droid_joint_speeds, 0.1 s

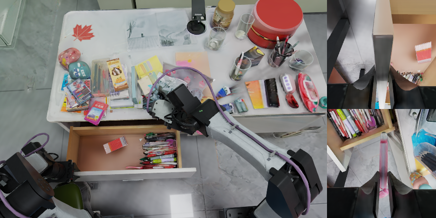R joints 36 103 79 -45 -3 -34, 319 -38 572, 26 26 -93, 92 -35 16, 13. L joints 40 111 43 -21 0 -48, 200 395 395, 1 0 -100, 100 -3 1, 17. Camera 56 51 1362, 39 -2 -92, -6 -100 0

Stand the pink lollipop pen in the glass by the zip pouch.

[-0.31, -0.30, -0.30, 0.30, -0.12, 0.00, 1.00, 0.00, 0.00, 0.00, 0.00, 0.00, 0.00, 1.00]
